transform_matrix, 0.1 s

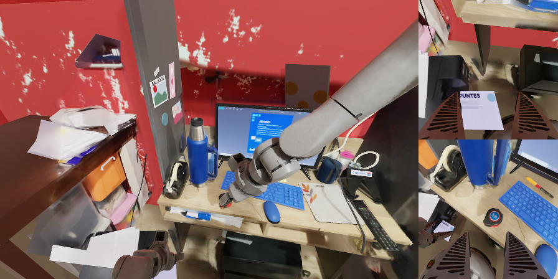R 479 -51 119, 40 20 -90, 45 -89 0, 76. L 421 219 -203, 47 -1 -88, -2 -100 0, 119. Base. Camera 48 25 657, 85 1 -53, 1 -100 -1
right matrix: 0.801 0.449 0.395 0.479 0.403 -0.894 0.198 -0.051 0.442 0.001 -0.897 0.119; gripper: 0.076
left matrix: 0.882 -0.022 0.471 0.421 -0.020 -1.000 -0.008 0.219 0.471 -0.002 -0.882 -0.203; gripper: 0.119
base: 0.000 0.000 0.000

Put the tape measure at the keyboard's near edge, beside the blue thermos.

done
